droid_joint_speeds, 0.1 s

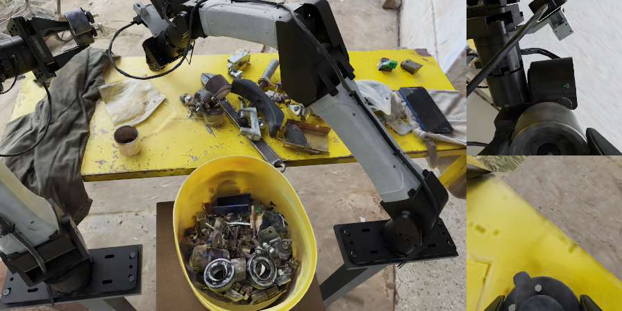R joints 40 153 134 -32 -2 -1, 502 151 30, 46 44 -77, 67 -74 -3, 37. L joints 25 90 41 22 74 -105, 373 273 184, 63 -77 -13, 57 34 75, 38. Camera -174 80 567, 56 -13 -82, -13 -99 6

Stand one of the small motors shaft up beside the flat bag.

[0.00, -0.01, -0.04, 0.02, 0.00, 0.00, 1.00, 0.00, 0.00, 0.00, 0.00, 0.00, 0.00, 1.00]
